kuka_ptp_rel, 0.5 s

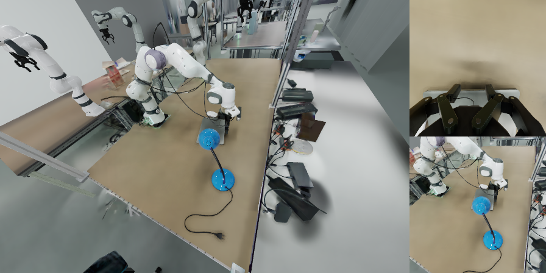R joints 13 42 -9 -95 9 136 -12, 682 64 34, 0 0 -100, 23 -97 0, 63. Camera 881 -598 745, -36 56 -75, 90 41 -12

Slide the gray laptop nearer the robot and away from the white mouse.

PTP_REL {A1 0.08, A2 0.54, A3 -0.02, A4 0.04, A5 0.11, A6 0.49, A7 -0.16}
